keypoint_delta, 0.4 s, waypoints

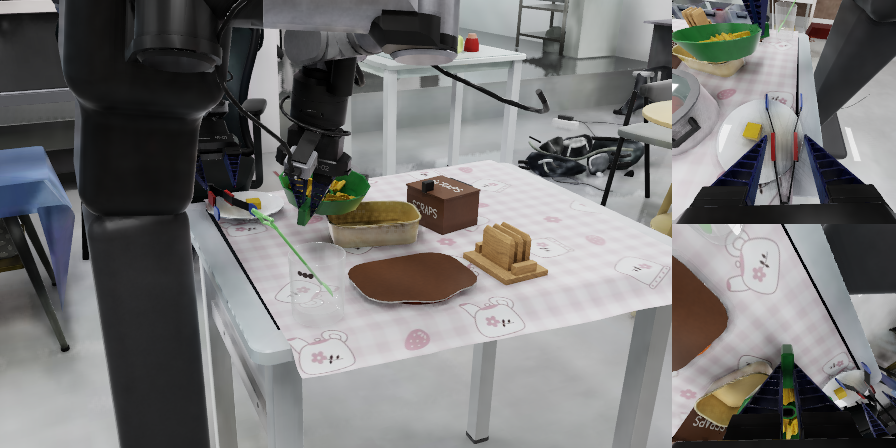R -52 411 1079, -13 99 3, -96 -14 25, 15. L -234 437 1301, 33 56 -76, -89 -8 -45, 56. Camera 495, 0 37 93, 100 1 0

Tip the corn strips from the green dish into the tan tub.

R495497528475497515509498518 L500500500496500498504500502
